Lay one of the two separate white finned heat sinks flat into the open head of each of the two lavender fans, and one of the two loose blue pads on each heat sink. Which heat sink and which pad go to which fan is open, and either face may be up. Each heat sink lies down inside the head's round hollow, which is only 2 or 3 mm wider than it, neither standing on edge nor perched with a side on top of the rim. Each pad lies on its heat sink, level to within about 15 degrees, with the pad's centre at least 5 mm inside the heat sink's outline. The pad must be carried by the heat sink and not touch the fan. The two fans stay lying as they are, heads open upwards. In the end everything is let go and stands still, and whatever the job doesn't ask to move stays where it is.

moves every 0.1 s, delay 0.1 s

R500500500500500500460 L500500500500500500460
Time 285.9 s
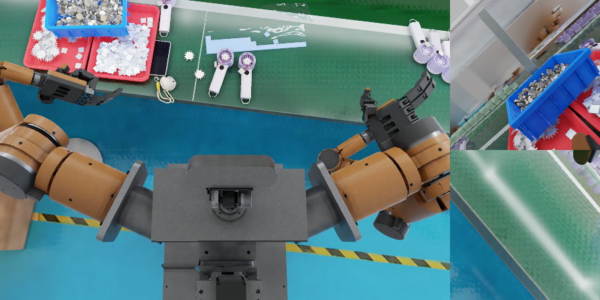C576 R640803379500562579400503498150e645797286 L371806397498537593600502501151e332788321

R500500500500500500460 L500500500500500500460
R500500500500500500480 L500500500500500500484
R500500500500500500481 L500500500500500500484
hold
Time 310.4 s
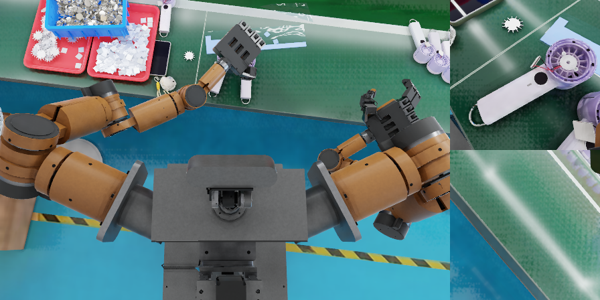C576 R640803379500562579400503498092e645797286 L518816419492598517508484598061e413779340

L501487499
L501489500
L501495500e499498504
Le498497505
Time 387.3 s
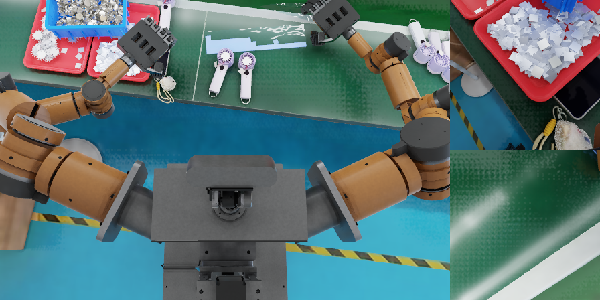C576 R588834464494598521505521402081e657783349 L440809414492599507506493600063e335772343

R501501488
R501501486500501500500
R501500492
R501501492
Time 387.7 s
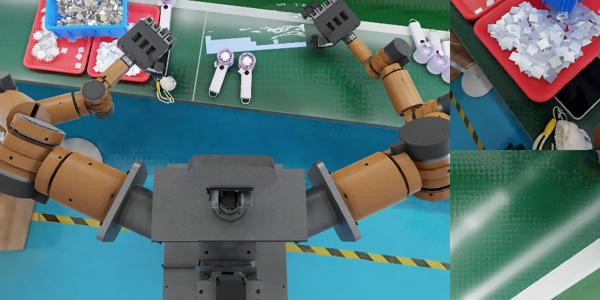C576 R589834460494598521504521402081e660784345 L440809414492599507506493600063e335772343

R501500488
R501501486499501500500
R501501486
R500500489
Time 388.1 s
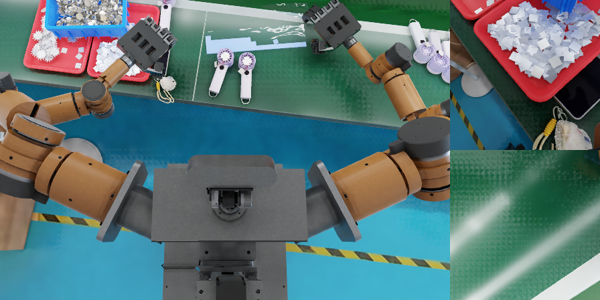C576 R589834454495598520503521402081e663785341 L440809414492599507506493600063e335772343

R501501489500501500500
R501501487
R500501486
R500500486500501500500
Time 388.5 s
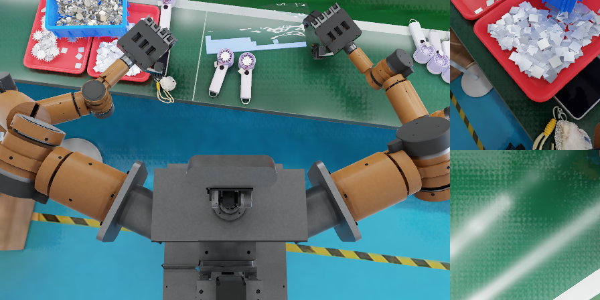C576 R589834449495598521502521402081e666786336 L440809414492599507506493600063e335772343

R501501489
R500501489
R500500487500501500500
R501501486
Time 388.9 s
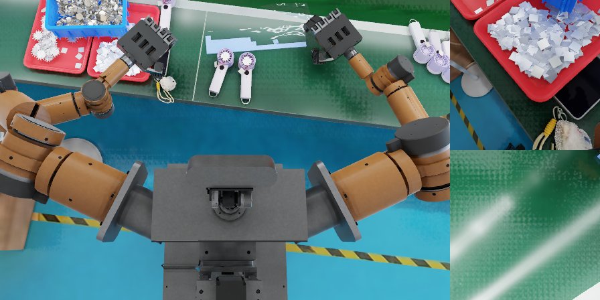C576 R589834444496598521501521402081e668787332 L440809414492599507506493600063e335772343

R500501486
R500501489500501500500
R500501489
R500500487
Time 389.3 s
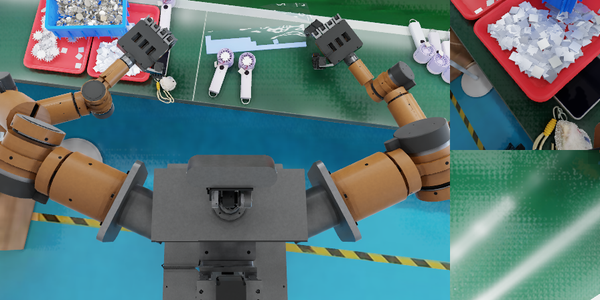C576 R590834438496598521500521402081e669788326 L440809414492599507506493600063e335772343

R500500486499501500500
R500501486
R500501490
R500501490500501500500
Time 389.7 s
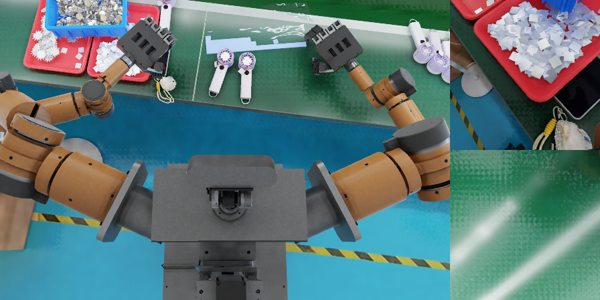C576 R590834433496598521499520402081e670788321 L440809414492599507506493600063e335772343

R500500487
R500500485
R500501486500501500500
R500501490
